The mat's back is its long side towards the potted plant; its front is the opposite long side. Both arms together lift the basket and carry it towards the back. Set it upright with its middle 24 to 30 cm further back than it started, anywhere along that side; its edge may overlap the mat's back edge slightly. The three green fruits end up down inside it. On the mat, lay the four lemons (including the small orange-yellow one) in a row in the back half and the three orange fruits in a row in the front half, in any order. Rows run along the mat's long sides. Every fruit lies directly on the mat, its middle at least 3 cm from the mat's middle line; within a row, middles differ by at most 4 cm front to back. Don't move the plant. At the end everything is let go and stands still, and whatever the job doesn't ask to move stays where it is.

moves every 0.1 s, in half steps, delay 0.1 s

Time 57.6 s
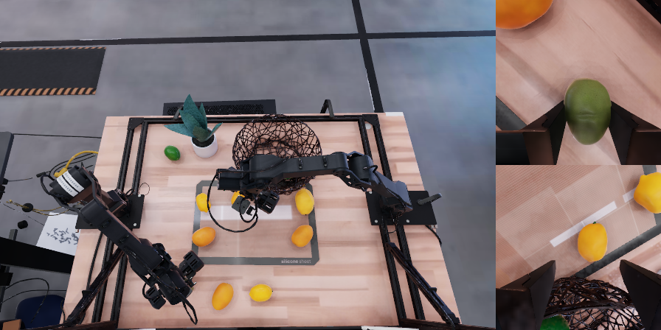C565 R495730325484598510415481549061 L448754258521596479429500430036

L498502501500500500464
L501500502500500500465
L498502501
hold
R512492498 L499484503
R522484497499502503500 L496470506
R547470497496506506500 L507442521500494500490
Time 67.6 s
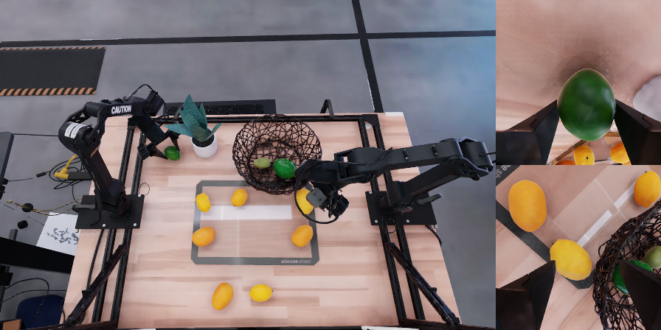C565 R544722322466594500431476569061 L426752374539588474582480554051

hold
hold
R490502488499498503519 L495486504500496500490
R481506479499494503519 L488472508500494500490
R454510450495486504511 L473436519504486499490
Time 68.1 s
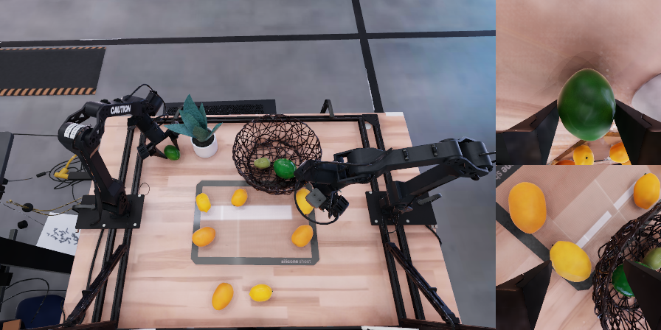C565 R543722321465594499431475568073 L425751374539588474581480555051

R433512427491480505500 L462406527508478499490
R416514407488478508500 L468386525530474497490
R409516401486478509500 L480380517549474495490
R406518398484480509500 L490376509555474495490
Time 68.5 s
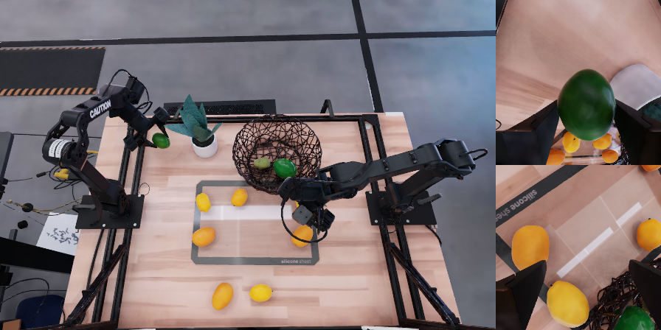C565 R532725309463592491425476561079 L420735378542589486573475563051

R404518398484482509500 L494374506553474494490
R404516398482486508500 L498366501530472495490
R406516398482486508500 L500360500509470495490
R406516398483486505500 L514364491498474494490
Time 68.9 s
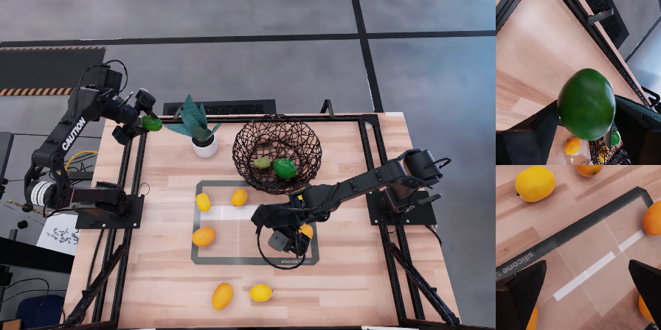C565 R510729286459588474418478554079 L419706380544586525558451565051

R406516398485486505500 L527372485496480495490
R413514404487488504500 L565408473496496493490
R419514412489490504500 L596440459496508493490
R445510440492494502500 L621472451494512489490
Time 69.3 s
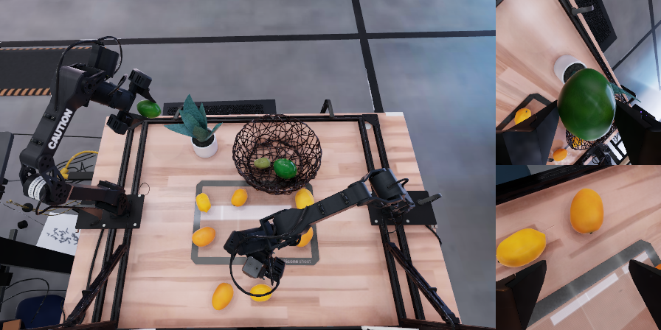C565 R492733267459583462415480548079 L428684376545585527551451571051

R466506460496496501500 L627484451494512489490
R484504484 L630494448492508488490
R496502493 L632494447491504486490
L633494449490498482490
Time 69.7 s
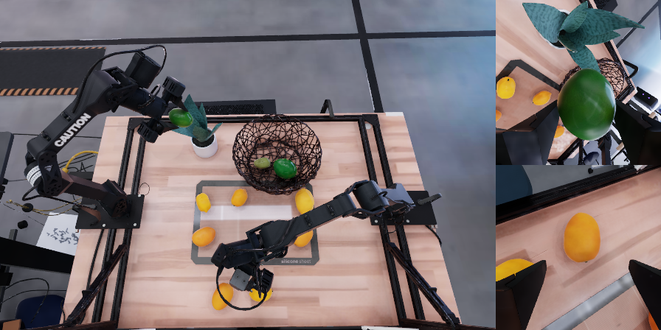C565 R486734260459582459414481547079 L454682366552583519553451569051

L633496449488494481490
L633498455486488481490
L635498463486486481490
L627518491485478480490
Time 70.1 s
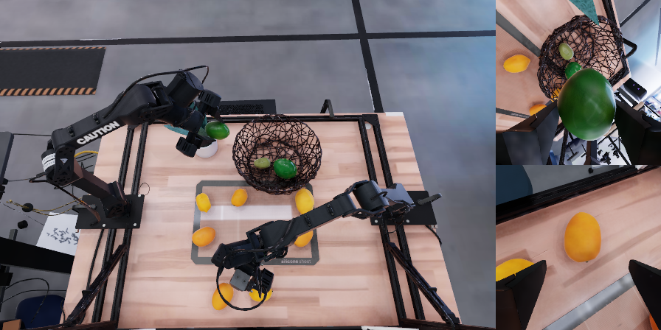C565 R486735260460582459414481547079 L481682356560578516543451576051

L616536513483470480490
L590570538481462481490
L570592549483460478490
L554612552483460478490
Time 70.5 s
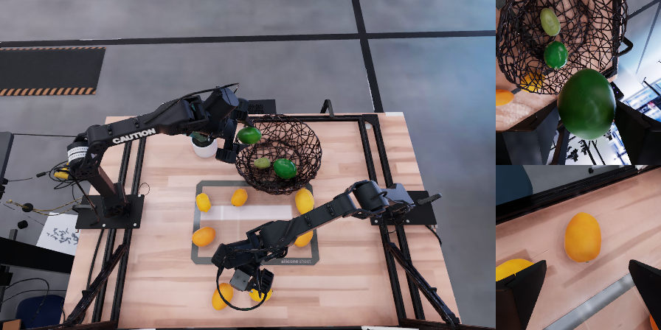C565 R486735260460582459414481547079 L502693359566572522519456588051

L551614549483462478490
L547616548480464490490
L545618549477466499490
L542610545475468521490
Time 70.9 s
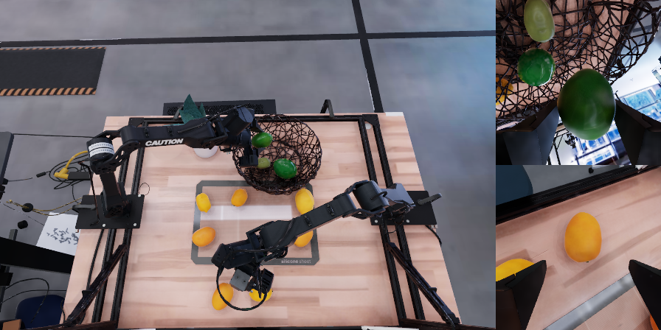C565 R486735260460582459414481547079 L511714368567567531493465593051

L541608542470470539490
L538596538476476537490
L534596535482480529490
L530568528492488513490
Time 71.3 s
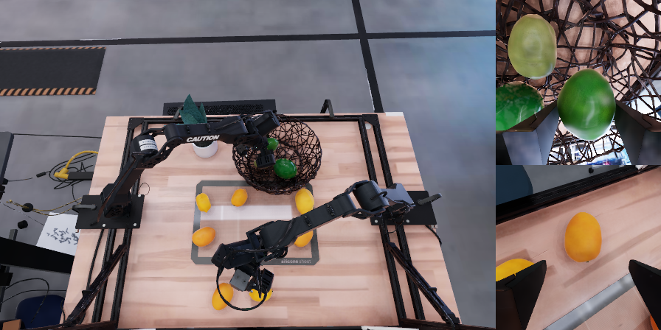C565 R486735260460582459414481547079 L519740377542586528478479595051

L521544519497496503490
L514524510
L510514505
L505502503
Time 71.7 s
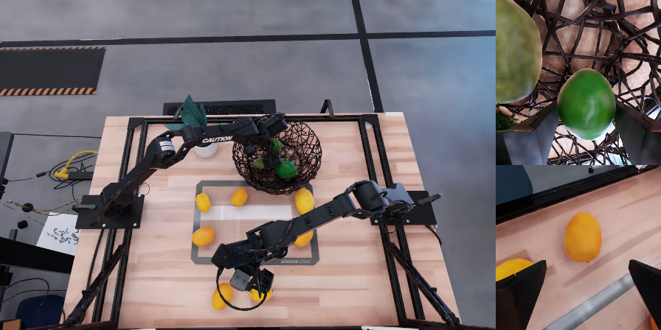C565 R486735260460582459414481547079 L522749380538588528475481595051

hold
hold
hold
R493512490 L502500499500500500514
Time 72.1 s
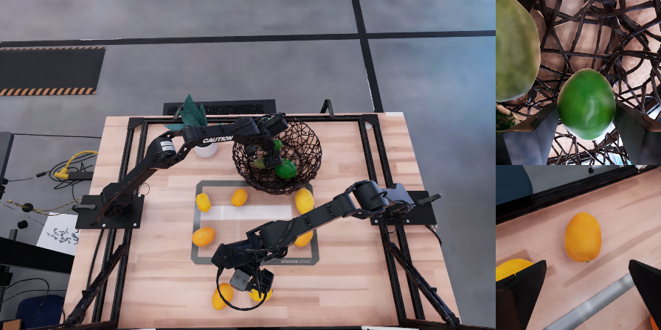C565 R486735260460582459414481547079 L522749381538588528475481595051

R485524480500502500500 L500500500500500500514
R471546461498508501500 L494488494500500500512
R457568451500514500500 L489472491
R462562460500508500500 L476436483
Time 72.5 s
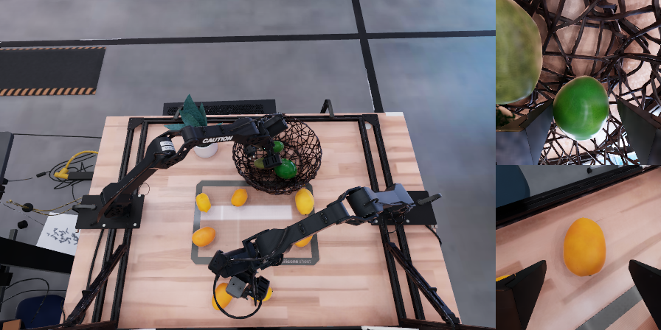C565 R483739256459581459415481549079 L522749380537588528475481595064

R472546473 L465406476
R484524488 L466390473
R491512492 L470388478
R497506497500498500460 L481418485
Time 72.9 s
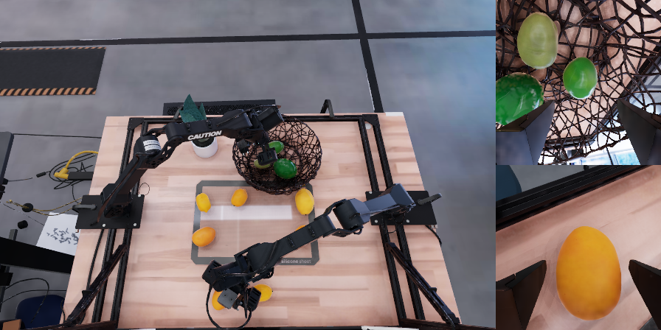C565 R477750250457582461417481552079 L517733376538588527475481595064

R497504499500500500460 L487444492
R499500498500500500460 L494478496
R498500501500500500460 L499492498
R498500501500500500460
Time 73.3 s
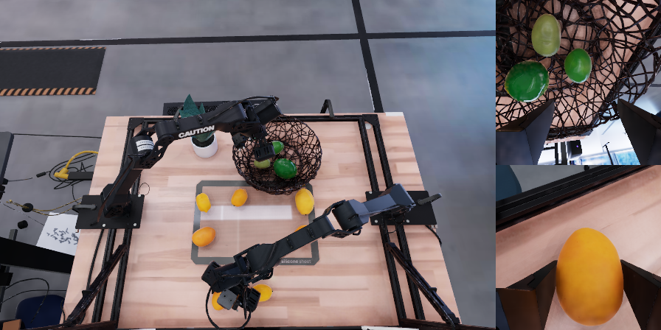C565 R477751249457582461416481552055 L514720374538588527475481595064

R498500501500500500460
hold
hold
hold
